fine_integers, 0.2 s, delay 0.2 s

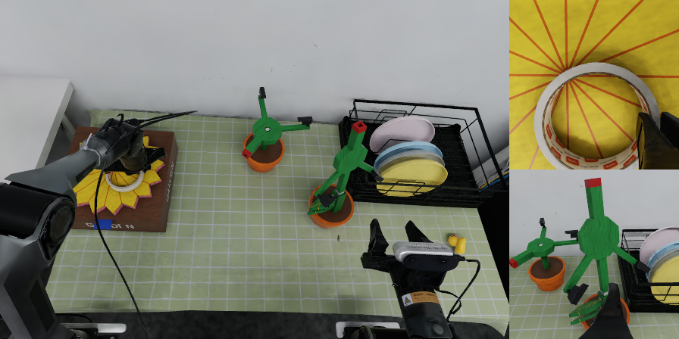R 196 -305 327, 96 -2 -28, -2 -100 -1, 58. L 409 229 127, 19 8 -98, 35 -94 0, 8. Camera 5 -2 893, 47 -7 -88, -1 -100 8
19619,-30464,32689,25058,-411,18851,5788,40941,22897,12713,-30356,-5542,-3132,757

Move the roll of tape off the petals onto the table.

19620,-30466,32688,25069,-385,18857,5794,39344,16055,18491,-31213,575,-3007,0
